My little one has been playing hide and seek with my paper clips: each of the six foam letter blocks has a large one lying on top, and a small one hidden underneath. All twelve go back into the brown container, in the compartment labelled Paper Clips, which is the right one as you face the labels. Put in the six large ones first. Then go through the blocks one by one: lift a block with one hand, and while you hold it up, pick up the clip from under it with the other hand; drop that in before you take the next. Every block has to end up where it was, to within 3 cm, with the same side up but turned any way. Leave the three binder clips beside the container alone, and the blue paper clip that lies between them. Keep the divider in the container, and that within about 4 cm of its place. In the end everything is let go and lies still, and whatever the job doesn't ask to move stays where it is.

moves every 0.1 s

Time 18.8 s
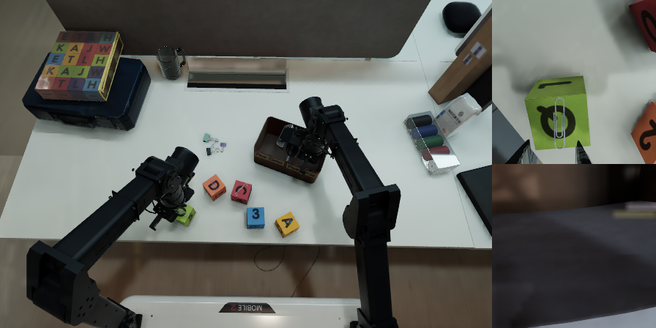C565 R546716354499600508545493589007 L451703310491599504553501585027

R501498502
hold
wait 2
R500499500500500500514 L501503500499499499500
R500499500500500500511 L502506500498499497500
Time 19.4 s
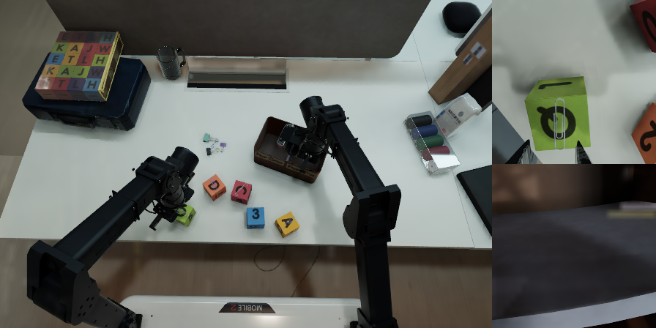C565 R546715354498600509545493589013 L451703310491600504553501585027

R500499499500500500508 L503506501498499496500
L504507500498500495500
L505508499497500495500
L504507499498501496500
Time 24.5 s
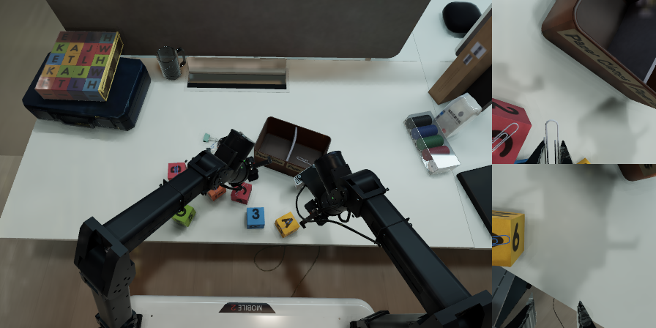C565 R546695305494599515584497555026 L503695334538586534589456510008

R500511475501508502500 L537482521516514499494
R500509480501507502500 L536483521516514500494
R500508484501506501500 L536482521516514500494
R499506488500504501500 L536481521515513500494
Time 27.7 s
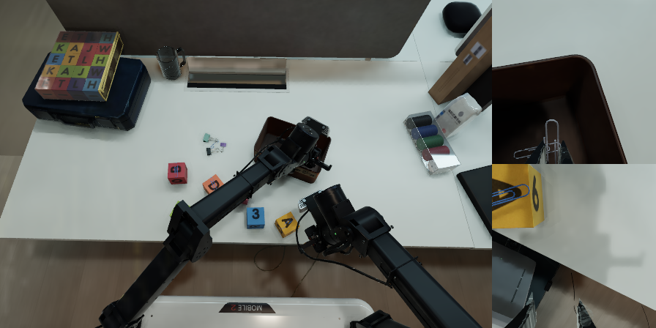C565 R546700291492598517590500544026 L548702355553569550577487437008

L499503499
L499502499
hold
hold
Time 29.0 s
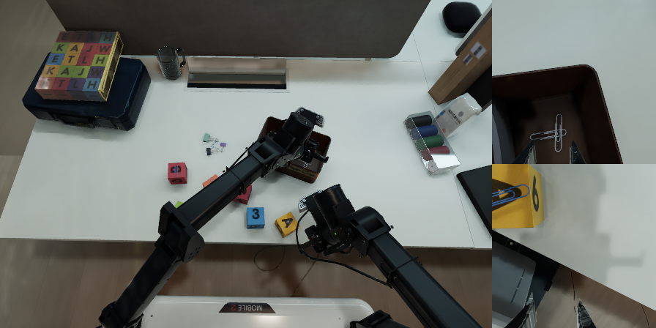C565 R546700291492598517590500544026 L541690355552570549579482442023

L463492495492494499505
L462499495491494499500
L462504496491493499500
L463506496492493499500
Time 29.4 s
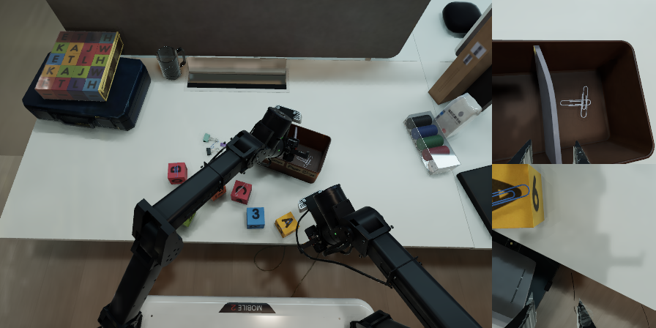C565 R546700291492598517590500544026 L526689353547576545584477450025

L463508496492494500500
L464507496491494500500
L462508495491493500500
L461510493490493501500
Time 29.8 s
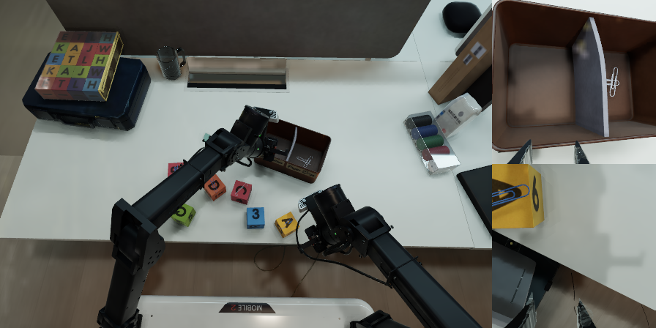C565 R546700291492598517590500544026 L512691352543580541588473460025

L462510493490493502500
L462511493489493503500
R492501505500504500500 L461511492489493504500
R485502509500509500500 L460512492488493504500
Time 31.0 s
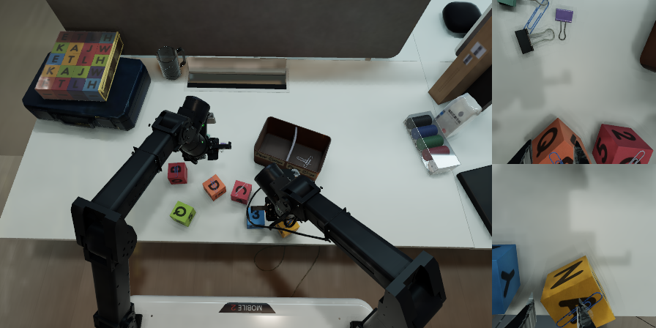C565 R521704309504598519600497497026 L470697347520596519598481494025

R472504519501521499500 L459514490487491509500
R472504519502521499500 L459515489486491510500
R472504519503521499500 L460516489487491510500
R472504519503521499500 L460517489487491510500
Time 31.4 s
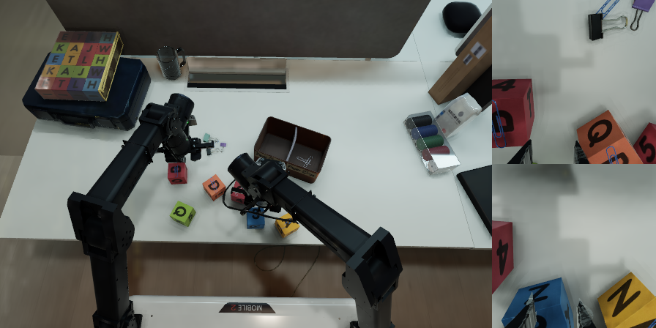C565 R510706317509598519596497472026 L456701346508599507599491506025

R475503518503520498500 L469517491490494508500
R479502514502517498500 L479517492492496505500
R484502510502514498500 L487515493495498503500
R493501505501509499500 L492512493495499502500
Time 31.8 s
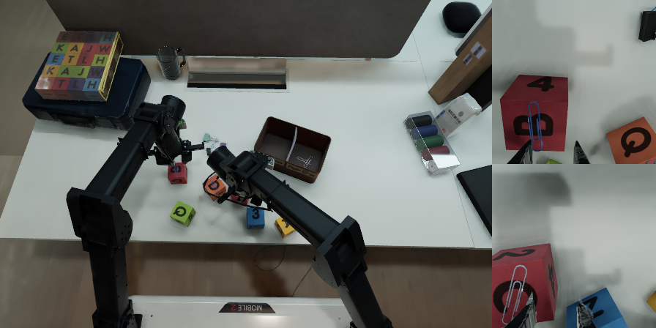C565 R501707323514597520589497454026 L449704345503600502599497511025

R495500505501507499500 L493510495496499502500
R493499506501507499500 L494509495497499502500
R492500506502507498500 L493509495497499502500
R495501503501505498500 L494509495497499502500
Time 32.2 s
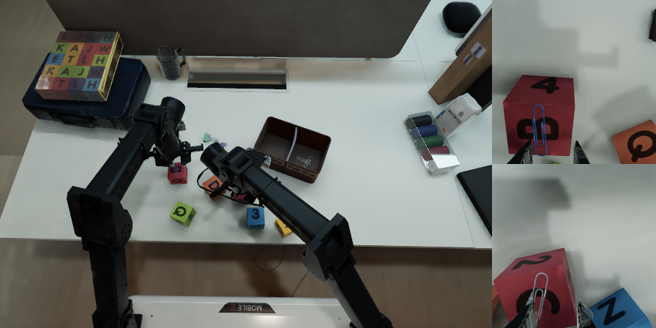C565 R498708326516597520585497448026 L448706344502600501599498512025

R496501502501504498500 L494507496497499501500
R496500503501505499500 L494508496497499501500
R496500504502505498500 L495508495497499502500
R495500503501504498500 L495509495497499502500
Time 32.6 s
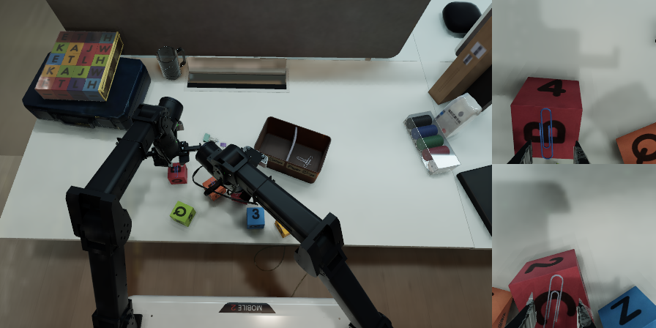C565 R496708327517597520582497443026 L447706344502600501599498512025

R498500501501503498500 L496508495497499501500
L497507495497499501500
R502499499 L497507495497500501500
R501498500 L497506495497500501500
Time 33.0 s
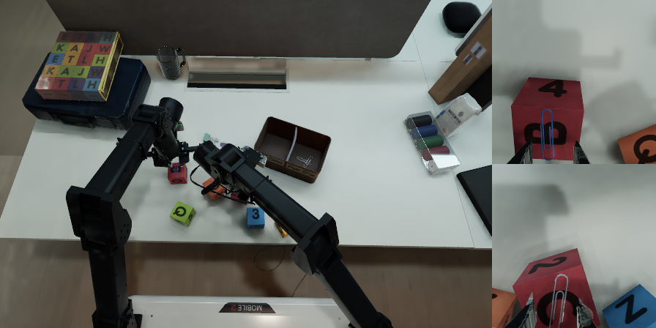C565 R495708328518596519581497441026 L446707344501600500599499512025

R501498500 L497506495497499501500
L498505496
L498503497
L499501498
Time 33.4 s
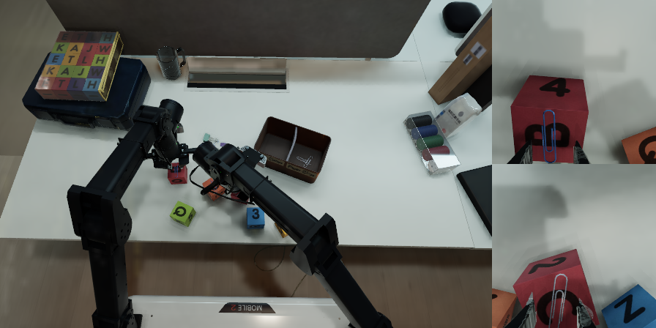C565 R495708328519596520581497441026 L446708343501600498599499512025

hold
hold
hold
R499504498 L500504498
R498506496 L500506497
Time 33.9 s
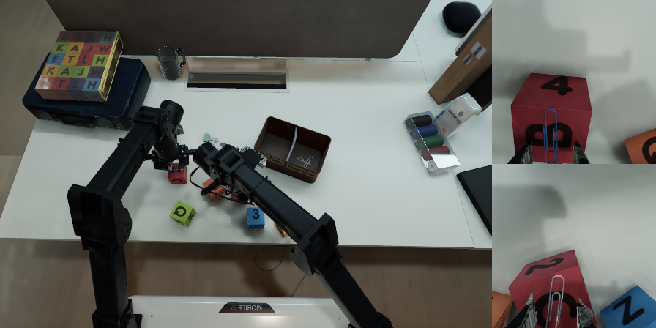C565 R496709327520596520581496441026 L446709343500600497599500513025

R497506496 L500506498
R496503499 L500503501
R497503499 L500503501
R497505499 L500504501
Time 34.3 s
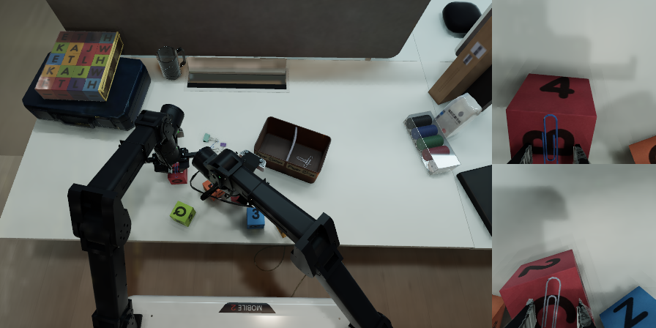C565 R495711326521596520581495441026 L446711342500600497599500513025

R497504499 L500503501
R497504499499499502473 L500503501501500500475
R497504499499499502473 L500503501500500500475
R498504498498499502485 L501504500500500500487
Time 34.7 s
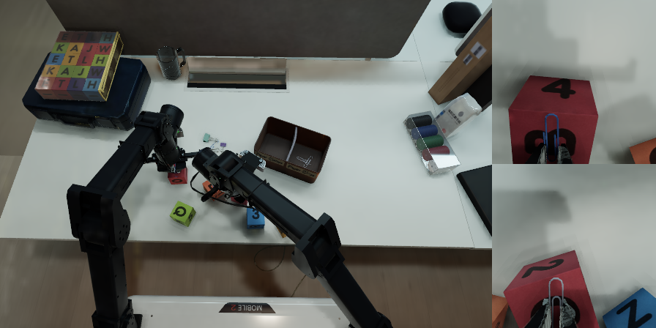C565 R495711326520596522581497441007 L445711342500600498599500513008

R498504498498500502493 L501503500500500500494
R498504498498500501493 L501503500500500500494
R498503498498500501493 L500503500500500500494
R498503498 L500503500
R498503498 L500503500
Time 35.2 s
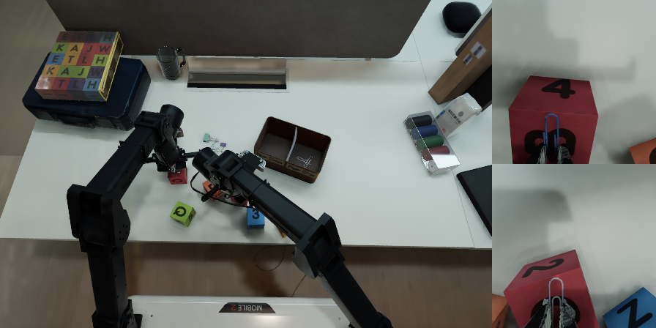C565 R495711326519596522581497441007 L445711342500600499599500513008

R499503499 L500503500
R499502499 L500503500
R501495500499498501493 L500503500
R504487502500497501493 L501503500
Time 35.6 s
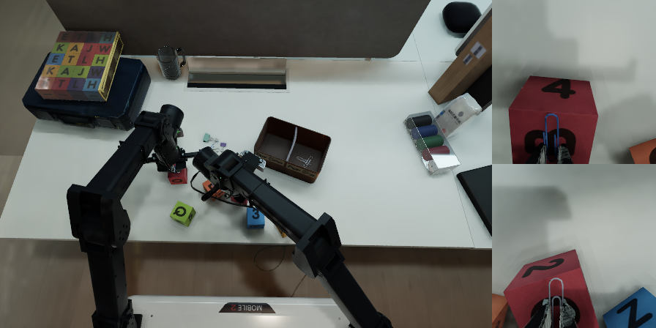C565 R495711326519596521581497442007 L445711342500600499599500513008

R513481507500490501493 L501503500
R522475512501483501493 L500503500
R527472519504479501493 L500503500
R528472524506478501493 L500503500
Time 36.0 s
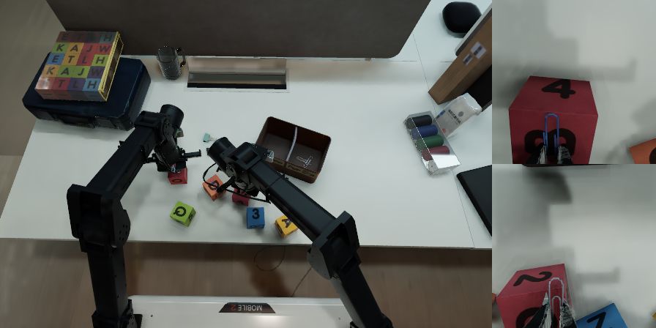C565 R503706329512597521591497459007 L445711342500600499599500513008

R528475523506477499493 L500503500
R526477521505476499493 L501503500
R527477521506476498493 L501503500
R528477522506477497493 L500503500
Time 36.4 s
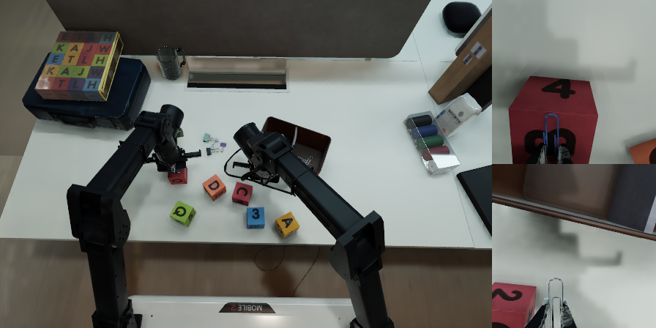C565 R512701335507597524598498482007 L445711342500600499599500513008

R529476522506477496493 L500503500
R529476521505477496493 L500503500
R530477520504477495493 L500503500
R529476520503478494493 L500503500
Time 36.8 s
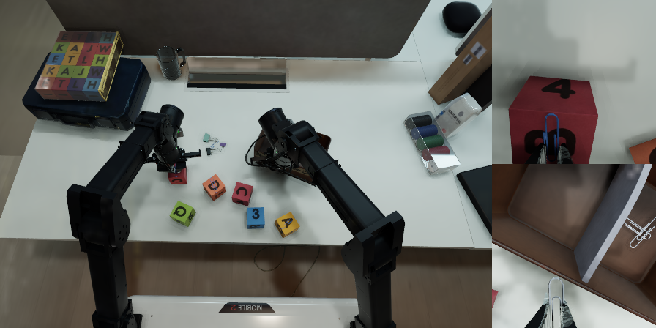C565 R524695342502596528599494513007 L445711342500600499599500513008

R529476519503478494493 L501503500
R530478518502478493493 L501503499
R531483517499477492493 L500503500
R531485517498478492493 L500503500
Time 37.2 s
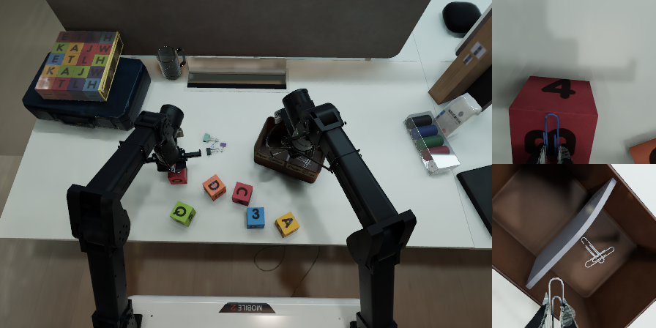C565 R534689349500596528592489538007 L445711342500600499599500513008

R531495515497478493493 L500503500
R530504514497478493493 L500503500
R521516510496478494493 L500503500
R514523507496478494493 L500503499
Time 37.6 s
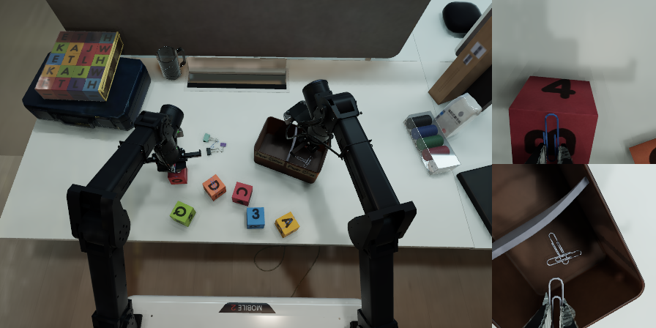C565 R544692353500598522580487558007 L445711342500600499599500513008

R506526504496477495493 L501503499
R503528503496478496493 L501503500
R501526503497480497493 L500503500
R501521503497483498493 L500503500
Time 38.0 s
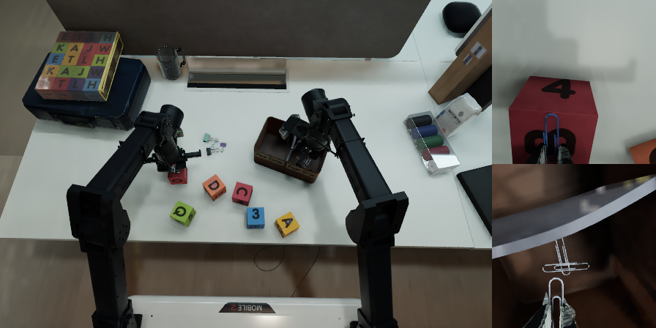C565 R545705353499599513561490578007 L445711342500600499599500513008

R501516503498486498493 L500503500
R501506503500491498493 L500503500
R502503503501495499493 L500502500
R501504503502496499493 L500502500
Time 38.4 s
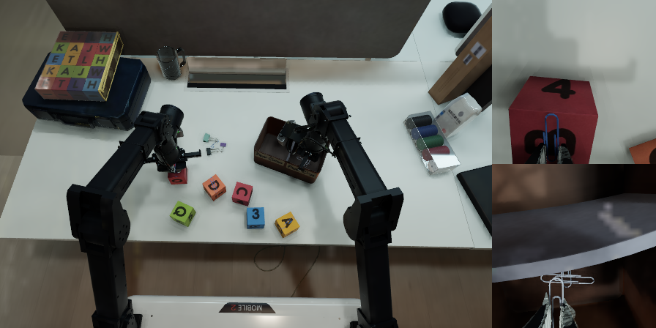C565 R545711353498600509550493586007 L445711342500600499599500513008

R501506503501497499493 L500502500
R501504504 L500503500
R501503503502498499493 L500503499
R502503503502498499493 L500502500
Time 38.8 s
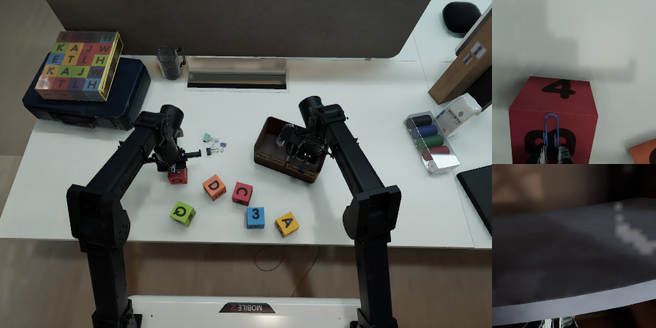C565 R545715353498600508548494588007 L445711342500600499599500513008

R502502503501497499493 L500502500
R501499504 L500502500
R501499503 L500502500
R501496503 L500503500
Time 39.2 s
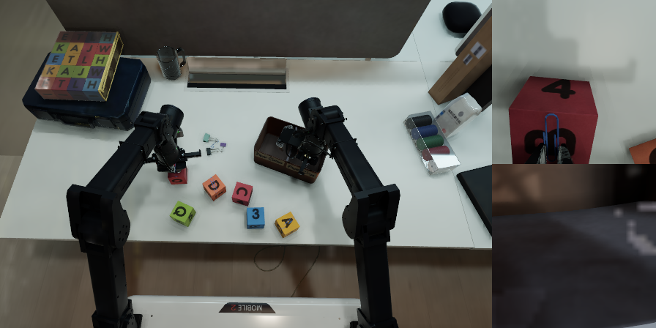C565 R545716353498600507546494589007 L445711342500600499599500513008

R502495503 L500503500
R502495503 L500502500
R501496503 L500502499
R501496502 L500503499
R501496502 L500503500
R501496502 L500502500
R502497501 L500502500
R501497501 L500503500
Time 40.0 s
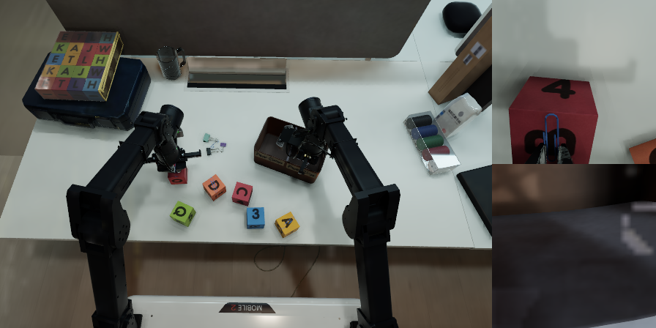C565 R545716353499600508546493589007 L445711342500600499599500513008

R501498501 L500503499
R500498500 L500502499
R500498500 L500502500
L500503500
L500502499
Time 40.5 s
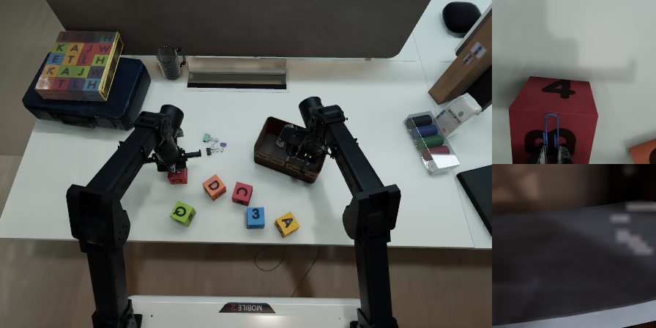C565 R546716353499600509546493589007 L445711342500600499599500513008

L500502499
L500502500
R500500500500500500514 L500502500
R500499500500500500511 L500503499
R500491498500501501508 L503496500503502497494
R500484495 L505489501506503493494
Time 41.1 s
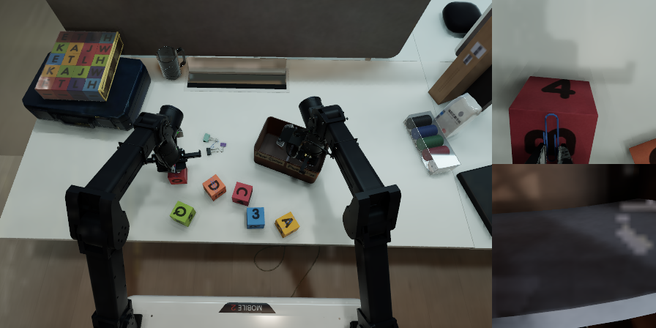C565 R546715353499600508546493589017 L445711342500600500599500513008

R500472491500504501500 L517484503511505489494
R500465489500507502500 L527480506515507486494
R499463487500509502510 L537478510519508485494
R498463486500510503510 L540479512520508485494
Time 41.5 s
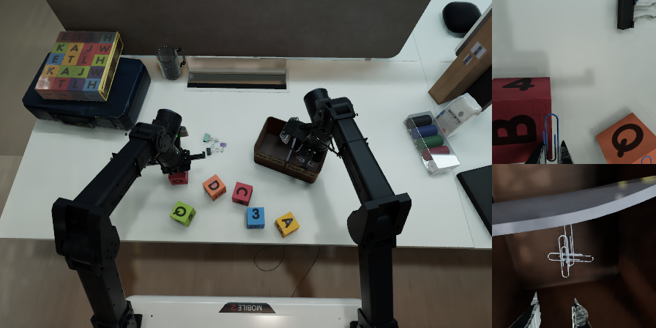C565 R546701350498599511553492585023 L454707342516597515598483505008

R498465484500510503506 L541481512519508486494
R498466482499509503500 L541481512519508487494
R498472476499509503500 L542481512518508488494
R498478469499509503500 L542480512518507489494
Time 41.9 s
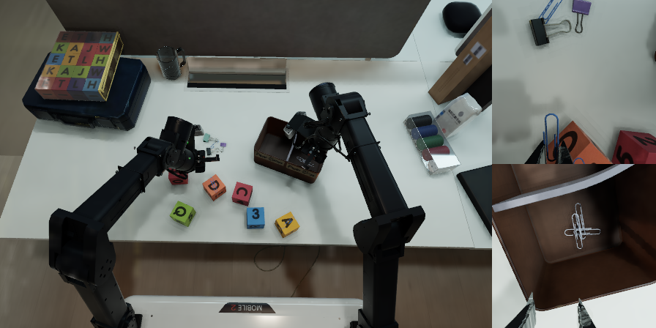C565 R546689343498599512562492578026 L468704344532590531595470491008

R498488464500510503500 L542479512517507490494
R497497465501510503500 L541479512516507491494
R497506466501510504500 L541479511515507492494
R497511468501510504500 L540479510514506493494
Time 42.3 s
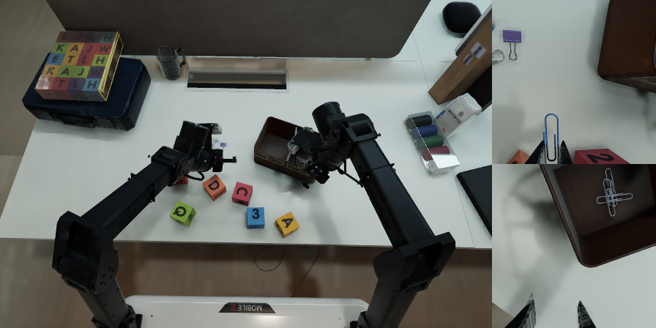C565 R546688328497599512571494570026 L482700346542581541591464477008

R498512468502510504500 L540479510513506494494
R497512469502510504500 L540480510513506495494
R497512469502510504500 L540481511512505496494
R497513468501510503500 L540480511512505496494
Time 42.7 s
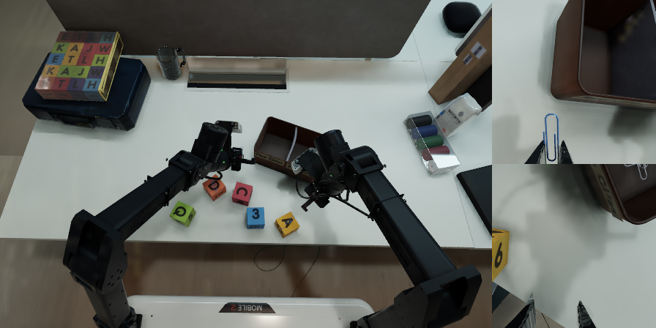C565 R547692315495599514579495562026 L496696348549574547587464466008

R497513467501509503500 L540480510511505497494
R498513468501509503500 L539480510510506498494
R499512471501509503500 L540480509509506499494
R498511474501509503500 L539480509509506500494
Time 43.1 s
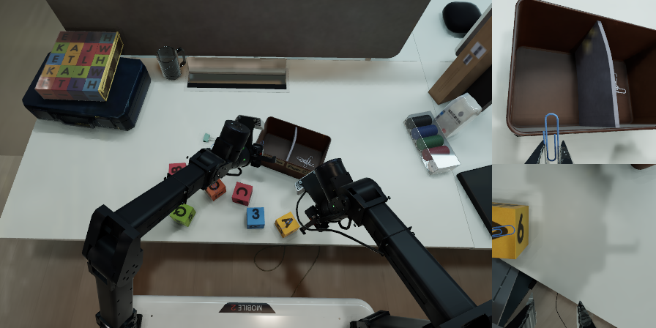C565 R546696303494599516584497554026 L509693350552569550584466459008

R498509480501507502500 L538481507508505501494
R498508484500506502500 L538482507507505502494
R499507487500505502500 L537483507506506503494
R499506489500504501500 L537483506506506503494
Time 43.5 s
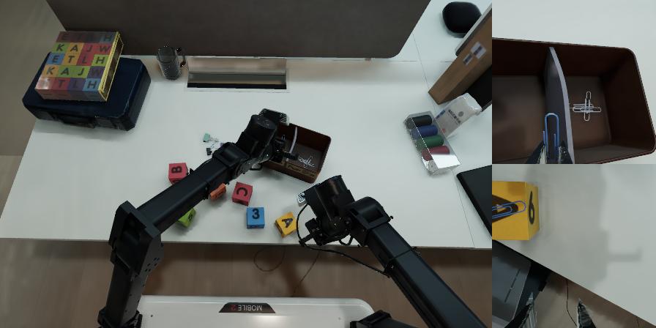C565 R546699295492598517588498548026 L523688352554567551582471451008

R499505491500503501500 L537487505505506504494
R499505492500503501500 L538491505505506504494
R499504493500503500500 L535501504505506504494
R499504494500503500500 L532509503504505505494
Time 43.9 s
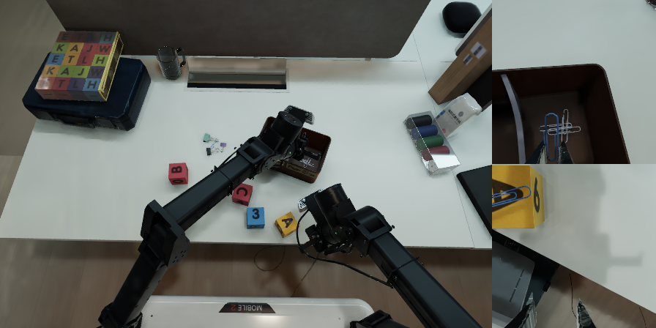C565 R546700291492598518589499545026 L539689354553568551580479444008

R499503497 L525515503504505504494
R500502499 L518515502504505504494
R500502501 L513511503504504502494
R500502501 L508500503504502500494
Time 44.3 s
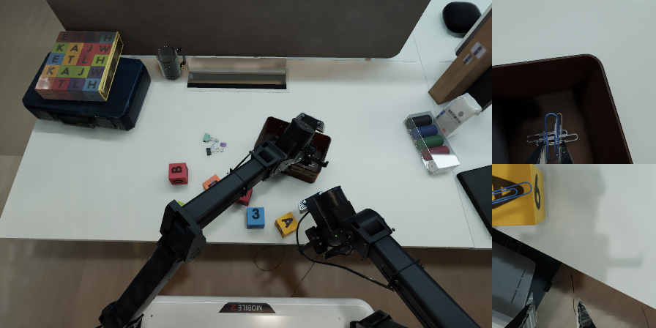C565 R546700291492598518590499544026 L544698355551571549578485440008

R499502501 L508498502503502499494
R499502501 L508497503504502499494
R500502501 L508500502503502499494
L507499502503502499494
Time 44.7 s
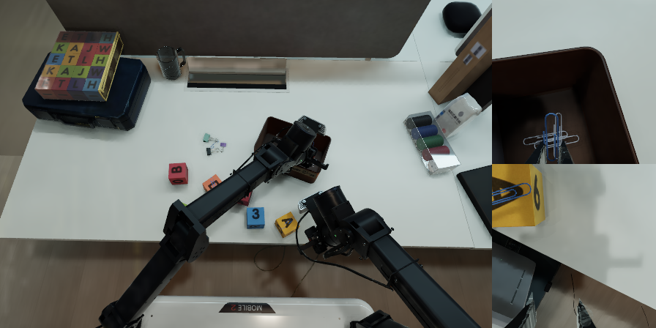C565 R546700291492598518590499544026 L545701355551571549578486439008

L508497502503501498494
L508496502504501498494
L508496502504501498494
L507496502503502498494
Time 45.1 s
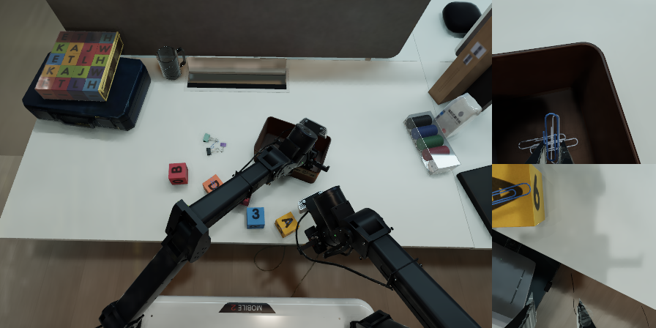C565 R546700291492598518590499544026 L546704355551571549578487438008

L505495502503501498494
L504493502502501498494
L505490503503501497494
L505488503503501497494
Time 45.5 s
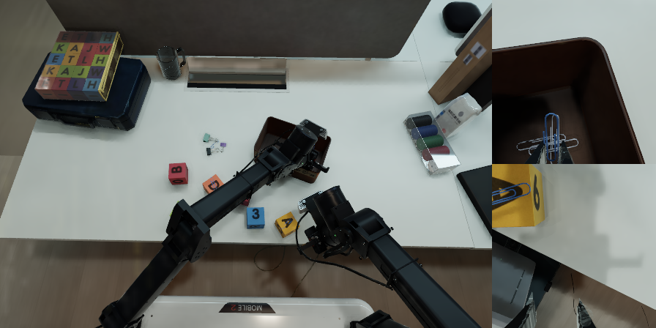C565 R546700291492598518590499544026 L546705355551571549578487438008

L504489502503501497494
L504490502502501498494
L503491501
L502492501
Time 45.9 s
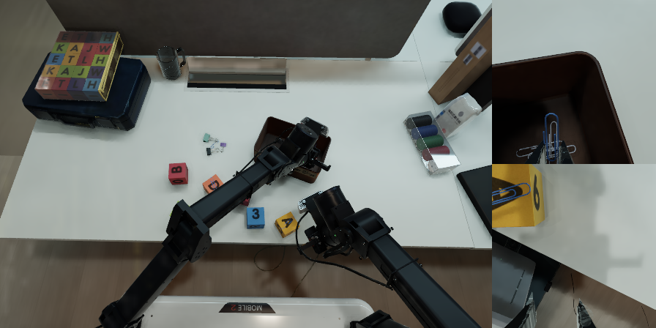C565 R546700291492598518590499544026 L547703356552569550577487438008

hold
hold
L500499499500500500514
L500498500500500500512
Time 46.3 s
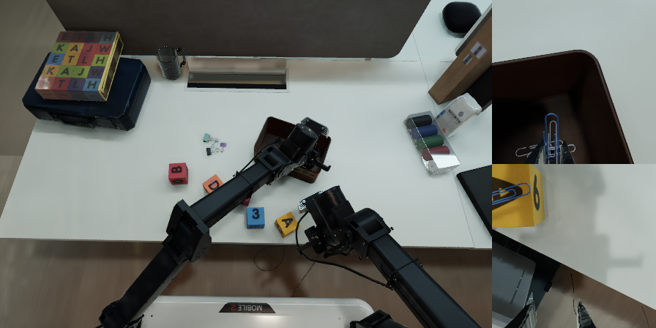C565 R546700291492598518590499544026 L547703355552569550577487437014

L498490499500500499508
L496482499499499499500
L490473497496496497500
L485467495493492496500
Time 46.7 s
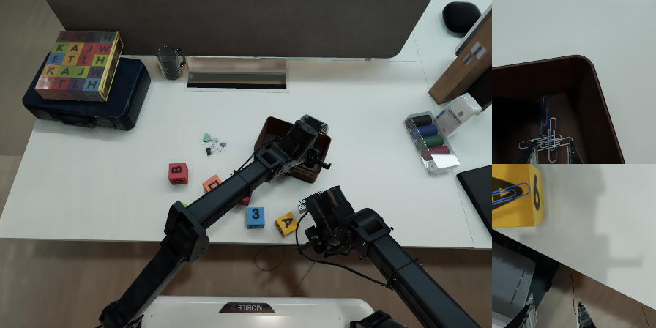C565 R546700291492598518590499544026 L546699354552570549577486438018

L476471493490490495508
L470478491489489496508
L466490490488489497505
L465498490487489498500
